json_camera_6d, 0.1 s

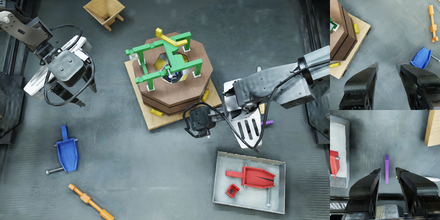R 193 32 701, 21 28 93, -16 -93 32, 26. L -173 -33 629, 44 59 68, -61 75 -26, 32. Camera 722, 0 -33 -94
{"right": {"position": [0.193, 0.032, 0.701], "rotation": [-0.963, 0.222, 0.154, -0.164, -0.933, 0.321], "gripper": 0.026}, "left": {"position": [-0.173, -0.033, 0.629], "rotation": [0.663, 0.298, -0.687, -0.609, 0.748, -0.264], "gripper": 0.032}}

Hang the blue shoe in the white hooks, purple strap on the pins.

{"right": {"position": [0.193, 0.032, 0.701], "rotation": [-0.963, 0.220, 0.154, -0.162, -0.933, 0.322], "gripper": 0.026}, "left": {"position": [-0.203, -0.014, 0.658], "rotation": [0.579, 0.363, -0.730, -0.731, 0.627, -0.268], "gripper": 0.032}}
